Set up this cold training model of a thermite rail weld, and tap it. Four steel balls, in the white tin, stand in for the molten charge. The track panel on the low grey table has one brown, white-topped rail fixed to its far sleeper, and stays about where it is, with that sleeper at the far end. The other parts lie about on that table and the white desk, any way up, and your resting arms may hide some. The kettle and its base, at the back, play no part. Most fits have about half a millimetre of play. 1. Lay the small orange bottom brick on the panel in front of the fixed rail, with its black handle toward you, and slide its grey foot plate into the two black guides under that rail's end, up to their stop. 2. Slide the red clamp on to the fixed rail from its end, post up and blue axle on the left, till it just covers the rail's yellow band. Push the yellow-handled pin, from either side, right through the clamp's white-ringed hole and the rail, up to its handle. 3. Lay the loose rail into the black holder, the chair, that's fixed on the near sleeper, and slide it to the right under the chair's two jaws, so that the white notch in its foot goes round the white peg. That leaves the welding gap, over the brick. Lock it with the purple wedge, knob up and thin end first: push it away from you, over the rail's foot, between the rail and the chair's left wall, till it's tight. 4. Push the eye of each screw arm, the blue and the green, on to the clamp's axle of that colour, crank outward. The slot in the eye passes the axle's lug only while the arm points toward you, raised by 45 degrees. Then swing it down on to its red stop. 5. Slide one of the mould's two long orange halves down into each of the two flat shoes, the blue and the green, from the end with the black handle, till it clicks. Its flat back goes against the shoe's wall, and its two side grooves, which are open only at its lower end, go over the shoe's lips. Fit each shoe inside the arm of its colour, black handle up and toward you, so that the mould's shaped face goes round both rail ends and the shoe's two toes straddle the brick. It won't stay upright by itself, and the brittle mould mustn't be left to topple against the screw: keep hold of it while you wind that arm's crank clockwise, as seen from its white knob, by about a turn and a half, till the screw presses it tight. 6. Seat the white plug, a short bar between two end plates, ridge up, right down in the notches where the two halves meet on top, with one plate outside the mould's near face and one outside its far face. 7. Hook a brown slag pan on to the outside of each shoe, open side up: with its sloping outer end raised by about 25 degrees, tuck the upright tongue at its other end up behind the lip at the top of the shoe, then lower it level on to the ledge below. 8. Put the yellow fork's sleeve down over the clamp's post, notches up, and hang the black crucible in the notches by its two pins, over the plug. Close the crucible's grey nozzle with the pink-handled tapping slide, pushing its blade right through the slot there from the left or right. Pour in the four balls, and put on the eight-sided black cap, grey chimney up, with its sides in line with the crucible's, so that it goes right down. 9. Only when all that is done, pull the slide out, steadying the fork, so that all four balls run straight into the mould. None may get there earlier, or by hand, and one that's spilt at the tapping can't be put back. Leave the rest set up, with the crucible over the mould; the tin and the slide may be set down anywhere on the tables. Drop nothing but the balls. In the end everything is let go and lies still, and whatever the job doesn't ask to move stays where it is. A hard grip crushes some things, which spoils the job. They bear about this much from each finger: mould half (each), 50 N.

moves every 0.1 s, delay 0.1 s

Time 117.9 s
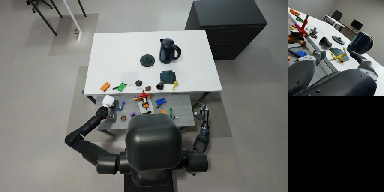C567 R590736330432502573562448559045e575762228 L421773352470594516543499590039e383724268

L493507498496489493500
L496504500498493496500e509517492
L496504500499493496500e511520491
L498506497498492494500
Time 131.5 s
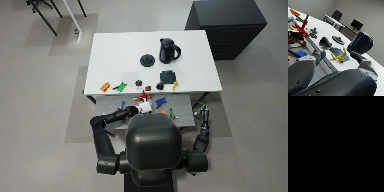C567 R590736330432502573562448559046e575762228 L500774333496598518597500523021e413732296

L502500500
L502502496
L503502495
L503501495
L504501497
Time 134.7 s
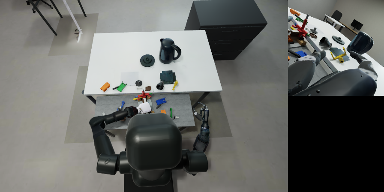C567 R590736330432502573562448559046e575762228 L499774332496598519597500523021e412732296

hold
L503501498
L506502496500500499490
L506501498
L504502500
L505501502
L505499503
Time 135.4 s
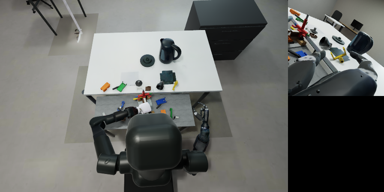C567 R590736330432502573562448559046e575762228 L500774331497598519597499523021e413733295

L504499504
L503499504
L502501502
L502503500
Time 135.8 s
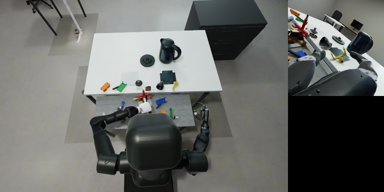C567 R590736330432502573562448559046e575762228 L500774332497598518597499523021e413733296

L503502499
L504501498
L505501500
L505501502501500501490
L505501501
L505501501
L505501501
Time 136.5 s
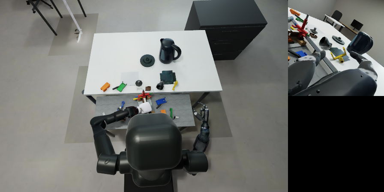C567 R590736330432502573562448559046e575762228 L500774332496598519597500523021e413733296

L505501501
L504501501
L505501501
L505501501
L504501501
L504501500
L505501500
L505501501
L504501501
L504501501
L502501499
L499501498500500499490
L497500498
L494501498
L495500498
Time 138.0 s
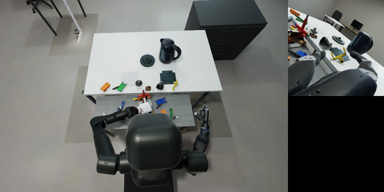C567 R590736330432502573562448559046e575762228 L500775331497598519597499523021e413733296

L497500499
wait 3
L502500503
L504499505
L504500505
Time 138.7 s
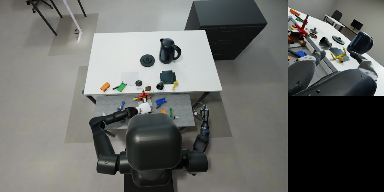C567 R590736330432502573562448559046e575762228 L499775331497598519597499523021e412733295

L503502505
L503502500
L503502497
L504501495
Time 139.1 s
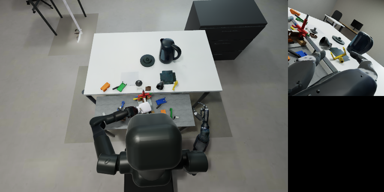C567 R590736330432502573562448559046e575762228 L500775332497598519597498523021e413733295

L504501495
L503501495
L503501496
L503500499
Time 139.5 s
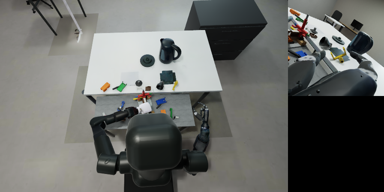C567 R590736330432502573562448559046e575762228 L500775331497598519597498523021e413733295

L504499502
L504499503
L504499504
L503500504
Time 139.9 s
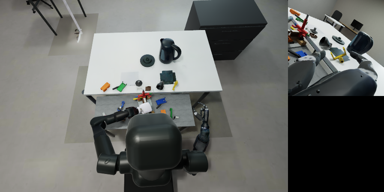C567 R590736330432502573562448559046e575762228 L501775331497598519597498523021e413733296

L503501503
L502501502
L501501502
L501501502
L501501502
L501501502
hold
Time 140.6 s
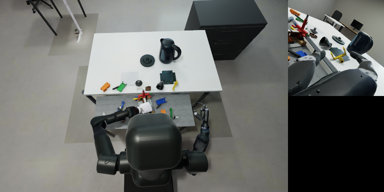C567 R590736330432502573562448559046e575762228 L502775332497598519597499523021e414733296

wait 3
L499501500500500500536
L499501499500500500536
L499500500500500500523
L501499498500501500506
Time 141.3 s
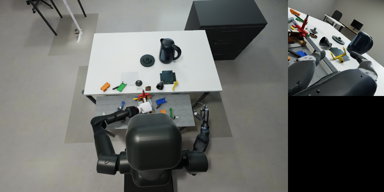C567 R590736330432502573562448559046e575762228 L501775333497598519597499523042e414733296

L500499498
L500499498
L501495497
L501493496
L501489497
L500487497
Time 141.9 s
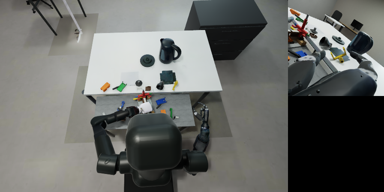C567 R590736330432502573562448559046e575762228 L502774332497598519598499522045e414732297

L500482497
L500478498
L500484500
L499491501
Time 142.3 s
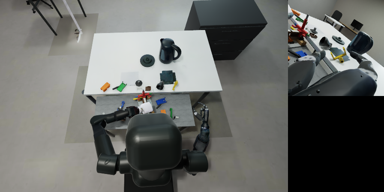C567 R590736330432502573562448559046e575762228 L503769330497598518598499521045e414731298

L498497501
L498498501
L499498501
L499498501
L499498501
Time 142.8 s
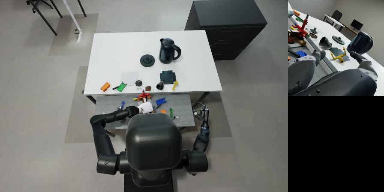C567 R590736330432502573562448559046e575762228 L503768330497598519598499521045e414730298

hold
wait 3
R491498505498497499500 L492497497498497493500
R482495509496494499500 L483493494497493487500
R472491512495491497500 L474494493496491486500
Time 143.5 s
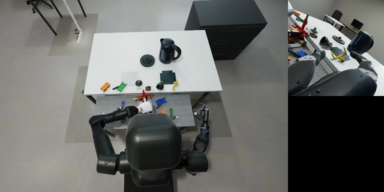C567 R589736330432504573562450561046e575762228 L501765330502598518597493524045e411730296

R466488514494489495500 L472496491496492487500
R471488511495491495500 L478497493497493490500
R470489509496491495500 L478497494497493491500
R466491508495490495500 L479495493497493490500
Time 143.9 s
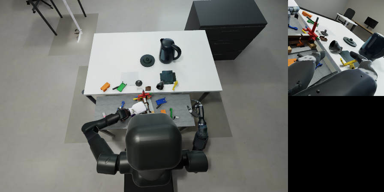C567 R577734334424513563552453572046e578762232 L492762328517597516592478534045e400733285

R463491508495489494500 L476494495497492490500
R463492507496490494493 L476495495497492490500
R462494507496490494493 L476495496498492490500
R461496507496490494500 L476495495498492490500
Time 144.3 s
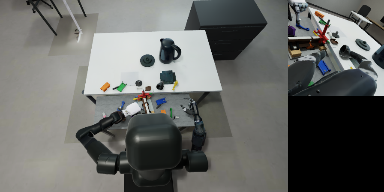C567 R564732336418523552539456581046e581762237 L484758326529594516584466543045e393733275

R462499507497490494500 L476495496497492491500
R462502507497490495500 L476496497497492491500
R462504507496490495500 L476495498497492490500
R462505507496490496500 L477496498497492490500
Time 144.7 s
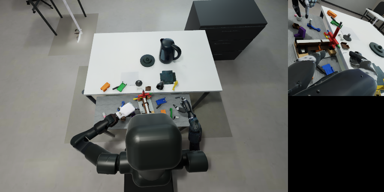C567 R549734338414532539525460588044e581762244 L476755325541590518573456552045e387732265

R462504506496490496500e476505526 L477497499497492490500e491502472
R463506506496490496500e463507526 L478497498497493491500e493503473
R460502507496491499500 L477498499497493490500
R458502506496490499500 L477498499498492490500
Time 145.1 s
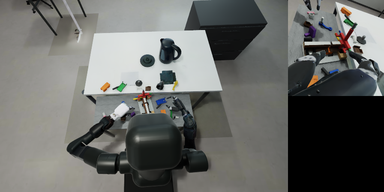C567 R536739339413542525509465593044e574763252 L468752325551583520561448560045e384732255

R458501505497490499500 L477499500498492491500
R459502503496489498500e469499523 L478499499497492491500
R459502502496489497500e469498523 L478498499497492490500
R458499502497489498500 L479498499498493490500
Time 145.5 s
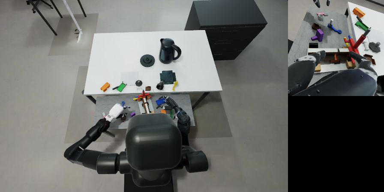C567 R522742339413548511496471596044e563763259 L460749325560576525546442567045e382731248

R457499501498489497500 L479499499498493490500
R459502500497489495500e474494519 L478499499498492490500
R460503500497489495500e472494519 L478499499498492491500
R459505500498490495500 L478499498498492491500
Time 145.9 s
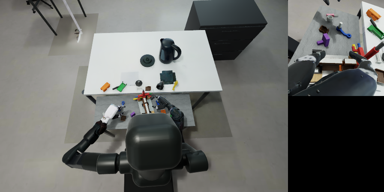C567 R508744339416554496481477595044e555762266 L452747326568567530530437572045e381731241

R460509499499490493500 L478499498499492490500
R463512497498490492500 L479499498499492490500
R467517497499491490500e482495509 L479499497499492490500
R469522498500491489500e482495507 L479498497499492489500
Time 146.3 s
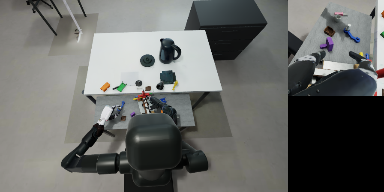C567 R494749338424563485467482593044e548760270 L444745326573557538513434574045e381731235

R470522497499492491500 L480499497499493490500
R473525497499492490500 L480499497499493490500
R477528497500492489500 L479497497499492489500
R480527498501493490500 L481497497499492490500
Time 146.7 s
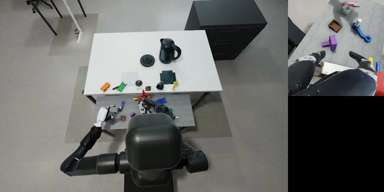C567 R484759336436573477455488589044e544758272 L436743325576547545497434575045e381731230

R481528497501492490500 L481497497499492489500e501499489
R481530495501491489500 L480496496500492488500e501500489
R484526495501492491500 L483498496500494490500
R485523495501492492500 L480498496499493488500
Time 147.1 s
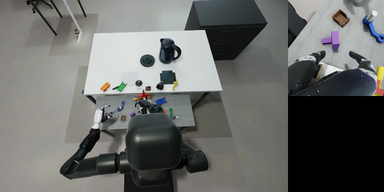C567 R477771334449582472445494583044e542757274 L428740324577535553479435573045e382731226

R486524495502492491500 L475494496499491485500
R491516496501495494500 L473494495499490484500
R495505498 L475494494500490484500
L485497495500494490500
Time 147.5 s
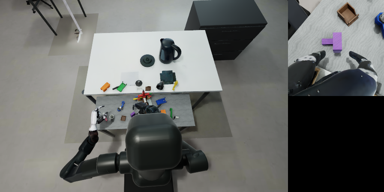C567 R473779331460586469438499578044e541757275 L419737323576520562458442570045e383731222

R499499502 L488499495500496491500
R499498502 L486497495500495490500e510509486
R500499501 L486497495500495490500e512511485
L490500495500496492500
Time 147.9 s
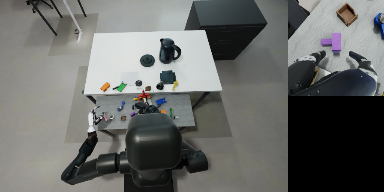C567 R473778332460586470437498578044e541756275 L413736322573510568446448566045e385733219

L492500496500497493500
L493499496500498494500
L493498496500498494500e511509490
L494499496500498494500e514512488
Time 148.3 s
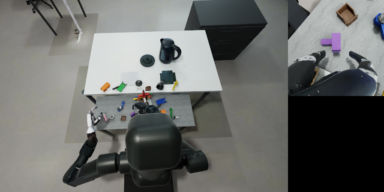C567 R473778332460586470437498578044e540756275 L410735321571504570440453564045e387735216

L493499495500497493500
L493501496500497494500
L496501497500498497500
L498501498e507506495
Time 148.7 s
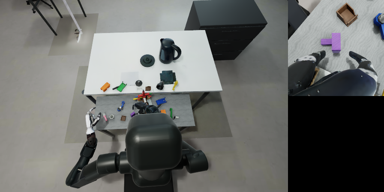C567 R473778332460586470437498578044e540756275 L407734320570499572435457562045e390737213

L499501498e506505496
L499502499
L500503499
L500502499
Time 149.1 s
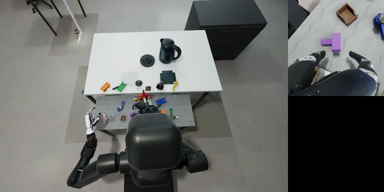C567 R473778332460586470437498578044e540756275 L407734319569498572434457562045e391738213

L500502499
hold
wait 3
R497506498
R494512497
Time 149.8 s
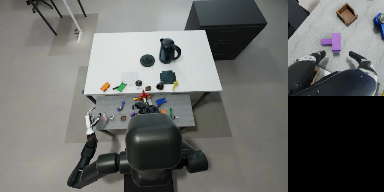C567 R473778332460586470438498578044e540756275 L407735319569498572434458562046e392739212

R493514495
R493513493
R494511494
R495509495
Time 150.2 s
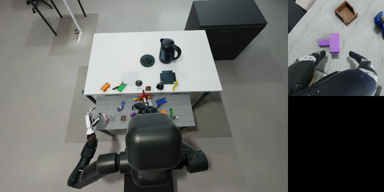C567 R471782332459587471438497578044e540757274 L407735319569498572434458562046e392739212

R497505496
R498502497
R498500498500499500460e503500503
R498500499500499500460e504499503
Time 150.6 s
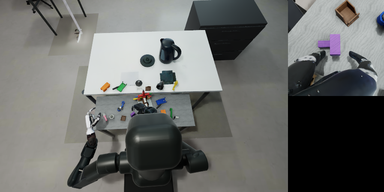C567 R470784330459586470438497578030e539757273 L407735319569498572434458562046e392739212

R499500499500499500487
R502500501500500500490
R501500500499500500490
R501500500499500500490
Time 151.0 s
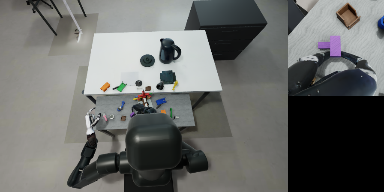C567 R469784330460586470437497577015e540757273 L407735319569498572434458562046e392739212

hold
hold
R500496501
R500491502
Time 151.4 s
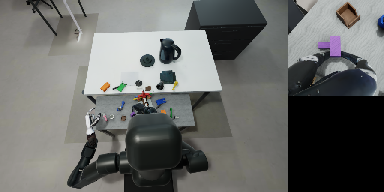C567 R470784330459586470437498578016e540757274 L407735319569498572434458562046e392739212

R500486502
R499483502
R499479501
R499477501
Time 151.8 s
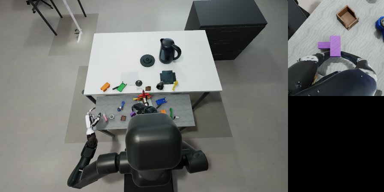C567 R470780330460586469437499577016e540756275 L407735319569498572434458562046e392739212

R498483501
R498492502
R499498500
hold
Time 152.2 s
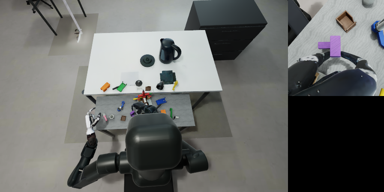C567 R470775330460586469437498577016e540756276 L407735319569498572434458562046e392739212

hold
R506490502499500506490 L510499498502502504500
R512481504497499512490 L520499496504503508500
R518476508496499515490 L529499495505504512500
R523478511496500515490 L535498495506505514500e516516499
R525477511497501515490 L536498497507505515491e516516501
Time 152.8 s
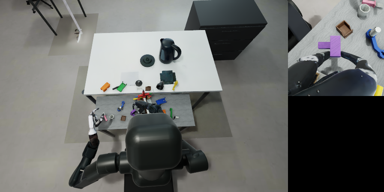C567 R473768331446576463436492577016e543756277 L416735318572505569444446563046e394741212

R526477511497501515490 L534498499507504515491
R527476508496501515490e527499506 L532497502507504515500
R529477507495500514490e530499506 L532496503507504515500
R532478506496500512490 L531497503506504516500
